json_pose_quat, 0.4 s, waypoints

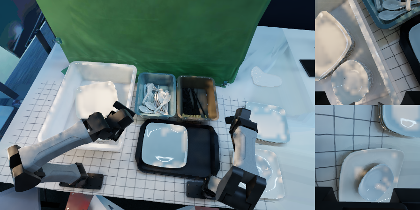R 160 -457 135, 2 -50 -87, 6 -87 50, 28. L 193 165 191, 55 7 -83, -38 -86 -33, 37. Camera -112 -47 966, 51 2 -86, 7 -100 3
{"right": {"position": [0.160, -0.457, 0.135], "rotation": [0.257, 0.966, 0.032, 0.001], "gripper": 0.028}, "left": {"position": [0.193, 0.165, 0.191], "rotation": [0.108, -0.928, 0.237, -0.266], "gripper": 0.037}}

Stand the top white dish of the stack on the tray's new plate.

{"right": {"rotation": [0.256, 0.966, 0.032, 0.000]}, "left": {"position": [0.207, 0.228, 0.193], "rotation": [0.037, -0.978, 0.064, -0.193], "gripper": 0.039}}
